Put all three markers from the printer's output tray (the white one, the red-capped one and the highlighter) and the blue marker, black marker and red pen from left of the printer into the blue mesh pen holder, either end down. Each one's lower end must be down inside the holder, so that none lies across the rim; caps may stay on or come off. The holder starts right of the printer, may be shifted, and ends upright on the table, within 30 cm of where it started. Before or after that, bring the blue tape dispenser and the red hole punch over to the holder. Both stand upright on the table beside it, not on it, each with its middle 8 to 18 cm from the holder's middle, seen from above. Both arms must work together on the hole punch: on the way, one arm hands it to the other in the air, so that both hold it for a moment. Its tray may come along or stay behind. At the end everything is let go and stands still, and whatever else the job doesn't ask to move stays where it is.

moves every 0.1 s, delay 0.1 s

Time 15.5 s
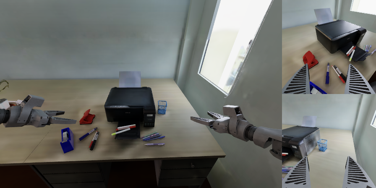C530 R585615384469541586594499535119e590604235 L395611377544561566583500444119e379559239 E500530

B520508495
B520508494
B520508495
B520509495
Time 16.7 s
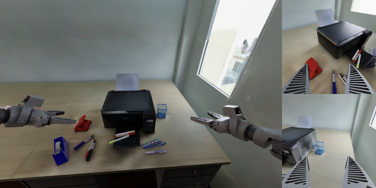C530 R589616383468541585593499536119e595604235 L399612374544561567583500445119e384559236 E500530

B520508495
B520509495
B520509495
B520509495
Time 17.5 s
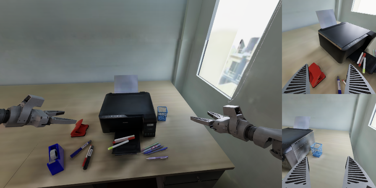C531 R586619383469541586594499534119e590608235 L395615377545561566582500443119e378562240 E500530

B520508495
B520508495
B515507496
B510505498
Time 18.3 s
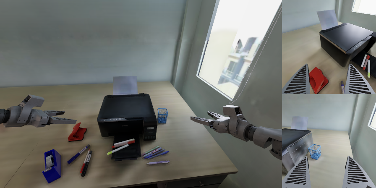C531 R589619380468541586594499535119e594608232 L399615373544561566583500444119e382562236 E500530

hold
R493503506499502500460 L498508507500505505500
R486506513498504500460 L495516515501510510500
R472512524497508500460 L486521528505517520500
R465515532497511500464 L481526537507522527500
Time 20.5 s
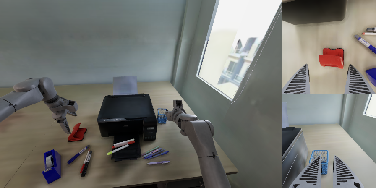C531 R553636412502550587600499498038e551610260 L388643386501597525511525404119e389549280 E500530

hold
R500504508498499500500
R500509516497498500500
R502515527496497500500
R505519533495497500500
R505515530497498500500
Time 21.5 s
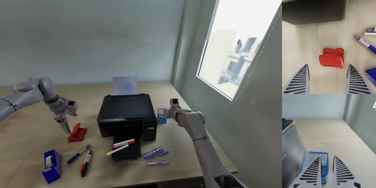C531 R552648427498556583600499503038e553605274 L389643386501597526511525404119e389549280 E500530

R501506504
R501504503
R501503502
R501502502
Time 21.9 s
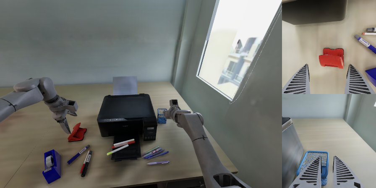C531 R552651428498556583600499503038e553604275 L389643386501597526511525404119e389549280 E500530

R501502502
hold
hold
hold
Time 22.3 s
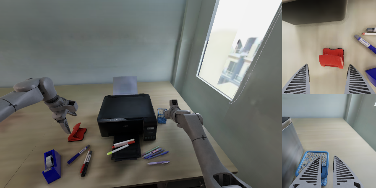C531 R552651429498556583600499503038e554604275 L389643386501597526511525404119e389549280 E500530

hold
R501500500499499500463
R501500500499499500463
R500501499499500500483
R499502499
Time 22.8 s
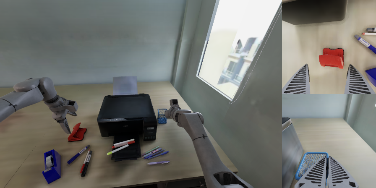C531 R553651429498556583600499504003e554604276 L388643386501597526511525404119e389549280 E500530

R499502499
R499502499
R500491498 L500508501499500499500
R500479497 L501516501497500499500
R508473482501495501498 L502524502495501499500
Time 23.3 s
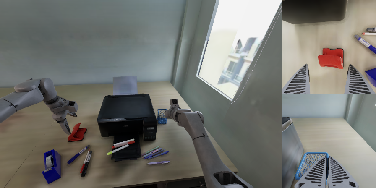C531 R552649428497557582600499504003e555605275 L388645386501597524511524404119e390549282 E500530

R516475465501491501498 L503527504493501499500e519497530
R530495446500487499498 L504524506494501499500e520494531
R532507436500483498498 L503511513498500498500
R536509433499482497498 L504509509498500498500
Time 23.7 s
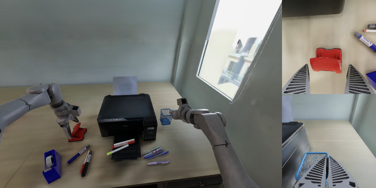C531 R558641413483555581598501520003e568609266 L388656386502599515511514402119e396549291 E500530

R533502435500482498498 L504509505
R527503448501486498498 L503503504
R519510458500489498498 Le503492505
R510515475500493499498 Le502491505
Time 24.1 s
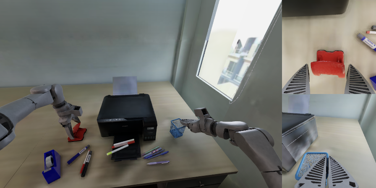C531 R570643388465556575591500542003e591609246 L390661386503599512510512401119e400549296 E500530

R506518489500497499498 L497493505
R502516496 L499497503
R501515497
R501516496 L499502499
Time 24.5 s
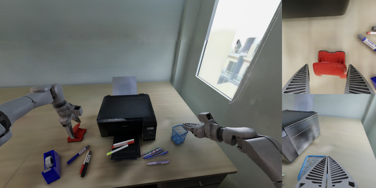C531 R571646387463554575589500545000e594608242 L389659388503599513511513401119e400547297 E500530

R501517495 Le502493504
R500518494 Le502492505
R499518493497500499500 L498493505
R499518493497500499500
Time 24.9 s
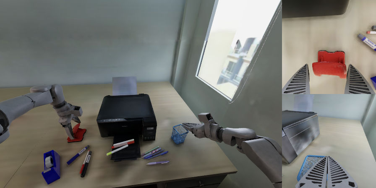C531 R572646388463553576589499545000e594608242 L389659388503599514511513401119e400545297 E500530

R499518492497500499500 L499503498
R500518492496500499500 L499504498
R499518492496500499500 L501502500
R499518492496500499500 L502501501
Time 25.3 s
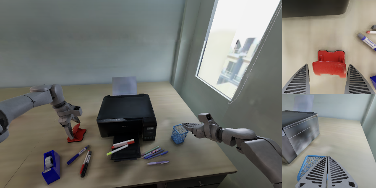C531 R572646388463553576589498545000e594608241 L389659387503599513511513401119e400545298 E500530

R499518492496500499500
R499518492496500499500
R499518492496500499500
R499518492496500499500
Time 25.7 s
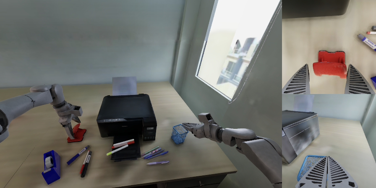C531 R572646388463553576589498545000e594608241 L389659388503599513511513401119e400545298 E500530

R499518492496500499500 B500501506
R499517492496500499500 B500501509
R499517492496500500500 B500501512
R499513494 B500501514
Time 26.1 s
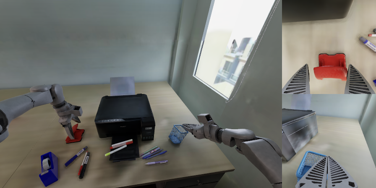C531 R572649387463555575590499544000e594608241 L389659388503599513511513401119e400545297 E500530

R499504498 B500501512
B500501507
hold
hold
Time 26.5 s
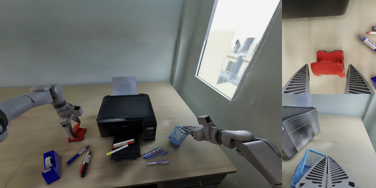C531 R571651386463556574589500545000e594608241 L389659387503599513511513401119e400545298 E500530

hold
hold
R500500501500500500520
R500500501500500500520
R500500501500500500515
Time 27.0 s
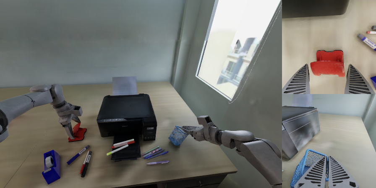C531 R571651386463556574590500545011e594608241 L389659388503599513511513401119e400545298 E500530

hold
hold
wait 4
R495500498500499500500
R490500495500498500500
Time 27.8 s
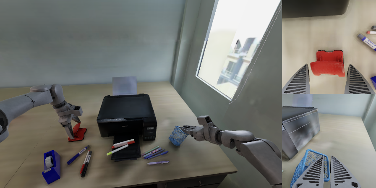C531 R571651386463556574589500545019e594608241 L389659388503599513511513401119e400545298 E500530

R487502492500497500500
R487504491
R488504491499498499500
R488504491499498500500
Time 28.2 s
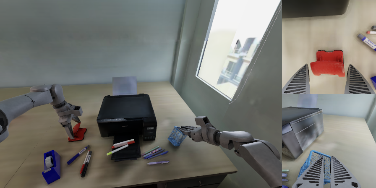C531 R566650383460555573588499548019e593608239 L389659388503599513511513401119e400545298 E500530

R490504491499498500500
R489504491499497500500
R489504492
R491503493500498499500
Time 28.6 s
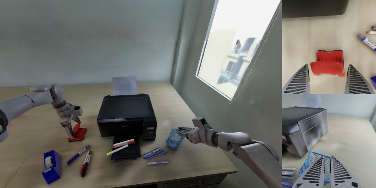C531 R561650380458556572586500551019e593608237 L389659388503599513511513401119e400545298 E500530

R496503496
R500503498
R502503500
R502503500
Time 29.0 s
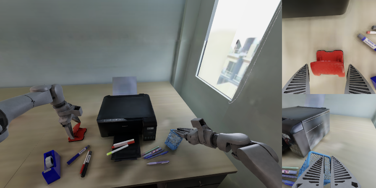C531 R559650379457556571585499552019e593608236 L389659388503599513511513401119e400545298 E500530

R502503500
R502502500
R501502500
R501502500
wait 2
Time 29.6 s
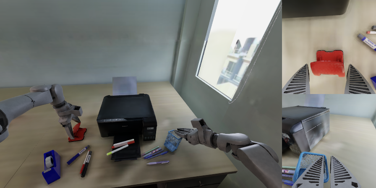C531 R559651379457556571585499552019e593608236 L389659388503599513511513401119e400545298 E500530

hold
hold
R498502498496498507500
R496504497492495514500
R499501499489493517500
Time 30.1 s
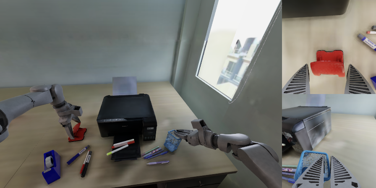C531 R558652377452556567584507555019e594608238 L389659388503599513511513401119e400545298 E500530

R500500500487492518500
R503498503490494513500
R501498503493497508500
R499497502497498504500
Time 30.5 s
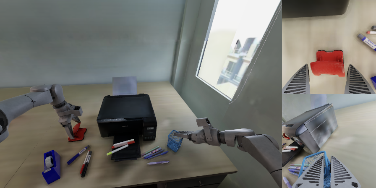C531 R557653376434554553574532559019e598605250 L389659388503599513511513401119e400545298 E500530

R499497502
R498497501
R497497501
R497498501
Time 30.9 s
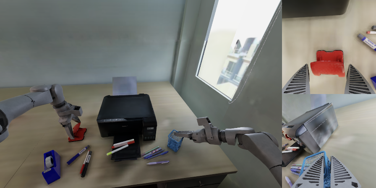C531 R557653376433554551573534559019e599604252 L389659388503599513511513401119e400545298 E500530

R497498501
R498498501
R499499501
hold
hold
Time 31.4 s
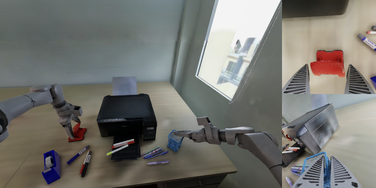C531 R557653376433553551573535560019e599604253 L389659388503599513511513401119e400545298 E500530

hold
R499500500500500500517 L500501500499500500460
R500500500500500500517 L500501500499500500460
R500501500499501500510 L501501500500501500460
L501501500500501500460
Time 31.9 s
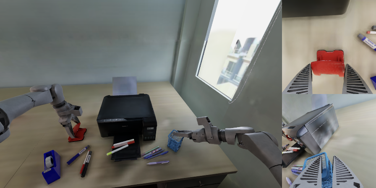C531 R557652376432553551572535560035e599604253 L389659388503599513511513401103e401545298 E500530

L499501500500500500460
hold
hold
R504491498 L500490501502500500490
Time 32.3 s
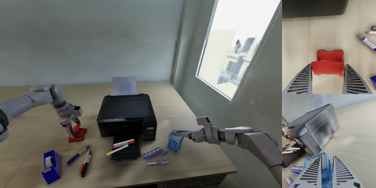C531 R556653376433553551573535559036e599604252 L389659387503599513510513401103e400544297 E500530

R507481496 L500479501505499500490
R507466488504496496500 L500462495508495500490
R506455480508491493500 L500451488509492499490
R490461474517483485500 L509467466499478496490
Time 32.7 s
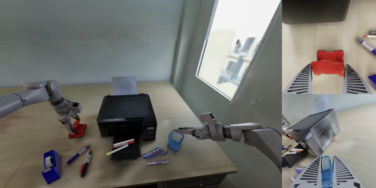C531 R559641373432553552572531563036e603602250 L391648387503598521513521403103e393542289 E500530

R474472473524476478500 L518490448488465493490
R463480475527472476500 L536504442485469494490e499492500
R458485477527471477500 L546507446486477498490e503493507
R454487481526470478500 L551496459492493500490
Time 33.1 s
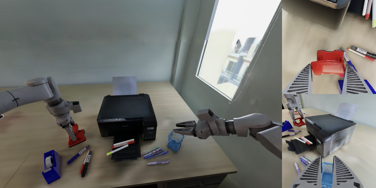C531 R549630364432555548550487586036e611597243 L401645368503600509550506413103e388538282 E500530

R451487484525469478500 L559491466497506500490
R448482490525468479500 L562489468500514499490
R446478495525467480500 L562486472502518498490
R449471493528469481500 L563483479504519495490e497488496
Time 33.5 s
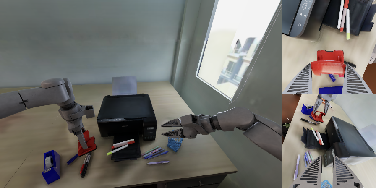C531 R528626357430561537500449586036e617592248 L425642354504600504541502409102e388536282 E500530

R452465490530470482500 L564482483504518493490e498488498
R455467477531471481500 L564476493506516491490
R460466473533473481500e510481518 L567478493506514489490
R460474467532475482500e508485516 L567483492504511488490
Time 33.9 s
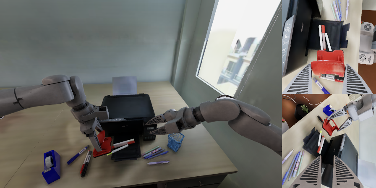C531 R510615351432565535454426549036e618587260 L451634348517598509519505402102e387534281 E500530

R461477469531477482500 L566485492503509488490
R464488479523483487500 L554488495502506489490
R467495491517488491500 L543492496500504491490
R477501499509493495500 L527495497500502494490e503500506
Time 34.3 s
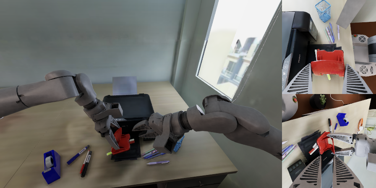C531 R495610341437566541430429506036e617586266 L474628347533594510510508401102e388536283 E500530

R485501502504497499500e495499512 L518496498500501496490e502498504
R494502504e501495506 L508496501
R501499505 L504498501
R501499503 L502498501
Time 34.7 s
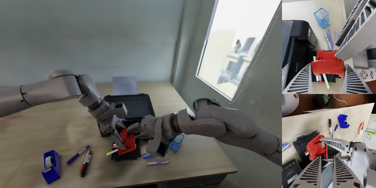C531 R490610341436565541428430499036e614587270 L480627346537592510509507401102e389536284 E500530

R501501502 L501498500
L501498500
L501498500
hold
hold
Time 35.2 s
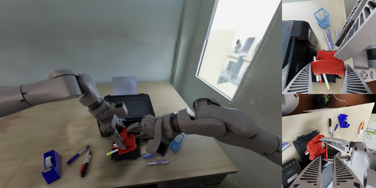C531 R490610341436565542428430498036e614587270 L480627346537592510509507401102e389536285 E500530

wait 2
R496506503500499500495
R491512505500499500495
R483517508
R478520510
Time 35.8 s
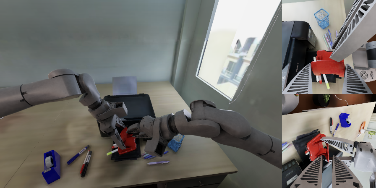C531 R488614343437565542428431499030e612589271 L481627346537592510509507401102e389536284 E500530

R479516510e484508510
R481513508e488505510
R488506509
R491503506
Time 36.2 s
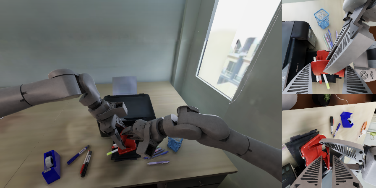C531 R481622347436565541428431498030e606592273 L481626346537592510509507401102e389536284 E500530

R495501502
R497500500
hold
hold
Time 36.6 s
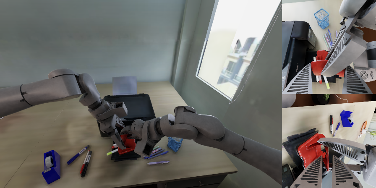C531 R480622348436565542428431498030e605593274 L481626346537592510509507401102e389536284 E500530

R498499499
R498499499
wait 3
R500501499500500500470
R500501499500500500470
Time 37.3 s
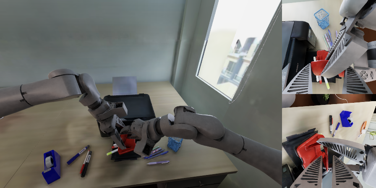C531 R479622348436565542428430498021e605593274 L481626346537592510509507401102e389536284 E500530

R500501499500500500490
hold
hold
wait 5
L500500500500500500519
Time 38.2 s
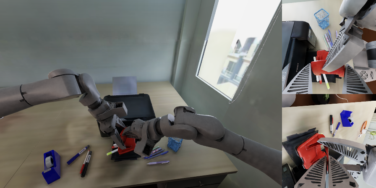C531 R480622348436565542428431498004e605593274 L480626346537592510509507401102e389536284 E500530

L500500500500500500519
L501500500500500500518
hold
hold
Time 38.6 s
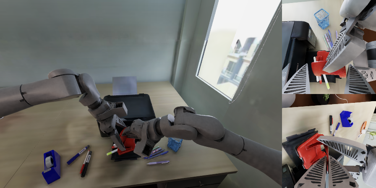C531 R479622348436565542428430498004e605593274 L481626346538592510509507401119e389536284 E500530

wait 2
L496491499
L491481498
L483465497
L478453496
